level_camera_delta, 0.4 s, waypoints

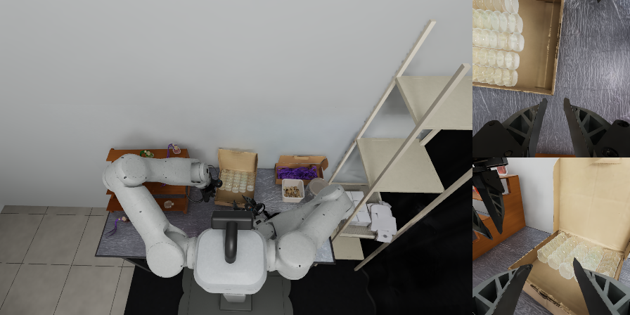R -6 1142 493, -44 36 82, 88 1 47, 51. L -133 1152 528, 20 98 7, -2 7 -100, 24. Camera 1308, -1 84 54, 100 2 0

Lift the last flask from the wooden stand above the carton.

R500500500500500500502 L484481489502497502499
